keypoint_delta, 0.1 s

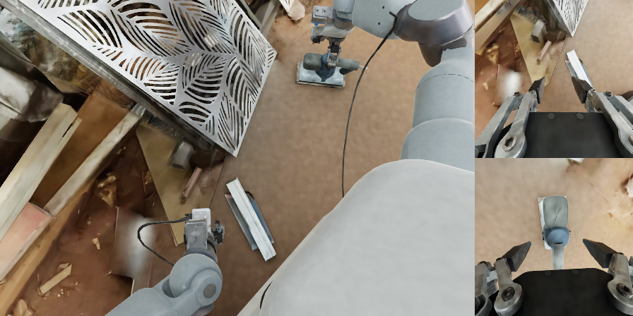R 317 1053 723, 6 100 7, 14 -8 99, 101. L -84 955 139, -3 87 50, 100 0 6, 53. Camera 1186, 0 95 32, 100 0 0

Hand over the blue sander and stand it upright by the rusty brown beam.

R502507501499500499500501499 L500500500495500500504500500
